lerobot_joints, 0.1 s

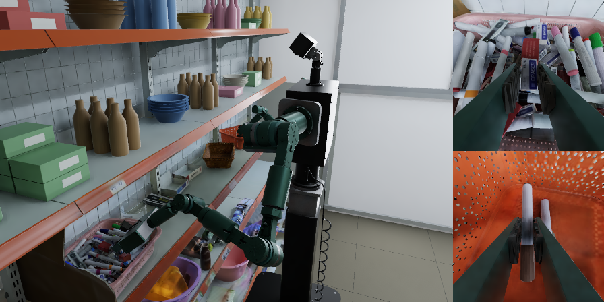R joints 118 -63 -44 -74 -165 -75 159, 543 -745 44, 65 -12 -75, -24 -97 -5, 15. L joints 101 53 -94 -108 -9 54 -40, 459 652 99, 76 11 -64, 15 -99 0, 21. Camera -225 1396 779, 35 -87 -34, -93 -37 0
{"right_j1.pos": 117.6, "right_j2.pos": -63.0, "right_j3.pos": -44.2, "right_j4.pos": -74.0, "right_j5.pos": -164.7, "right_j6.pos": -74.8, "right_j7.pos": 158.7, "right_grip.pos": 18, "left_j1.pos": 101.0, "left_j2.pos": 52.7, "left_j3.pos": -94.1, "left_j4.pos": -107.8, "left_j5.pos": -8.6, "left_j6.pos": 53.6, "left_j7.pos": -40.1, "left_grip.pos": 26}

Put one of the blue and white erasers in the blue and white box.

{"right_j1.pos": 117.9, "right_j2.pos": -63.0, "right_j3.pos": -44.3, "right_j4.pos": -73.3, "right_j5.pos": -164.8, "right_j6.pos": -74.5, "right_j7.pos": 158.7, "right_grip.pos": 0, "left_j1.pos": 101.0, "left_j2.pos": 52.7, "left_j3.pos": -94.1, "left_j4.pos": -107.8, "left_j5.pos": -8.6, "left_j6.pos": 53.6, "left_j7.pos": -40.2, "left_grip.pos": 0}
